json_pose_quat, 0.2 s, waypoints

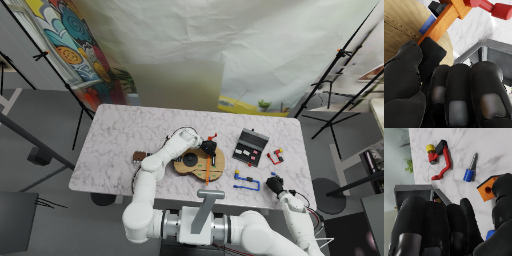R 335 -502 74, 31 -31 -90, -79 -61 -6, 42, tips 9 -127 212, 25 -168 201, 12 -122 113, 25 -126 115, 25 -115 98. L 517 -69 88, 15 3 -99, -3 -100 -3, 15, tips -9 153 187, 1 165 190, -9 130 109, -4 126 98, 9 126 85. Camera -80 13 1416, 50 3 -87, 7 -100 0
{"right": {"position": [0.335, -0.502, 0.074], "rotation": [0.073, 0.871, -0.435, 0.216], "gripper": 0.042, "thumb": [0.009, -0.127, 0.212], "index": [0.025, -0.168, 0.201], "middle": [0.012, -0.122, 0.113], "ring": [0.025, -0.126, 0.115], "little": [0.025, -0.115, 0.098]}, "left": {"position": [0.517, -0.069, 0.088], "rotation": [0.015, -0.997, 0.016, -0.075], "gripper": 0.015, "thumb": [-0.009, 0.153, 0.187], "index": [0.001, 0.165, 0.190], "middle": [-0.009, 0.130, 0.109], "ring": [-0.004, 0.126, 0.098], "little": [0.009, 0.126, 0.085]}}

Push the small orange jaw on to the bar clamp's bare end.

{"right": {"position": [0.336, -0.503, 0.067], "rotation": [0.105, 0.880, -0.400, 0.233], "gripper": 0.045, "thumb": [0.010, -0.128, 0.212], "index": [0.025, -0.167, 0.201]}, "left": {"position": [0.518, -0.069, 0.088], "gripper": 0.000, "thumb": [-0.009, 0.154, 0.187], "index": [0.001, 0.166, 0.190]}}
